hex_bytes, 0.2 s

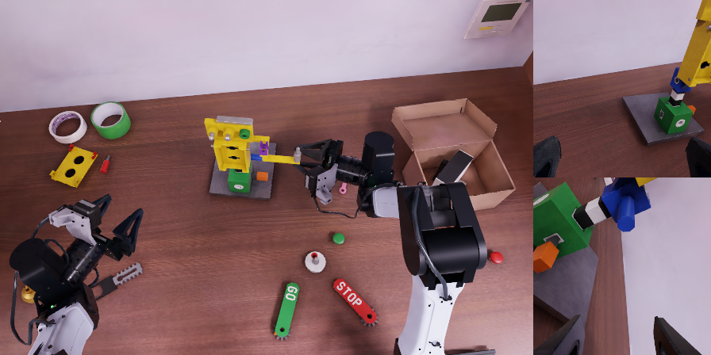R 59 800 475, -90 16 40, 3 -90 43, 43. L -296 725 320, 44 12 89, 90 -12 -42, 76. Camera 919, -2 88 47, 100 2 0

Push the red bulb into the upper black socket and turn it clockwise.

69A8E96428A25D690F88D80180580C7F78037F92EB
